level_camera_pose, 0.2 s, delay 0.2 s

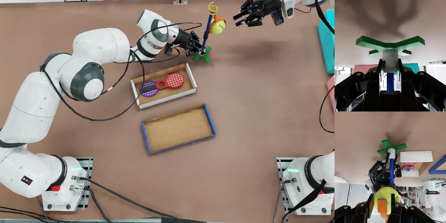R 273 813 702, -87 45 -18, 20 0 -98, 32. L 135 967 657, 80 59 -10, 13 -2 99, 28. Camera 1036, -4 94 33, 100 4 0
R568703425413545482520500402032 L534742414580559490513498599028

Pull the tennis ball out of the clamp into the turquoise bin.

R568703425413545482520500402033 L537749415581557488515500599000
